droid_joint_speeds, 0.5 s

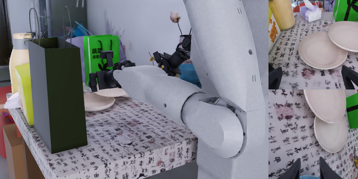R joints -6 -35 40 118 35 -44 39, 490 -50 133, 61 34 -71, 79 -21 58, 28. L joints -31 3 4 -126 3 26 0, 445 254 154, 93 2 -36, 2 -100 -2, 89. Camera -577 720 461, 82 -49 -29, -51 -86 0

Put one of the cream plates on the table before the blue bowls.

[-0.49, 0.12, 0.40, -0.33, 0.35, 0.25, 0.51, 0.69, 0.00, 0.00, 0.00, 0.00, 0.00, 0.00, 0.00, 0.01]
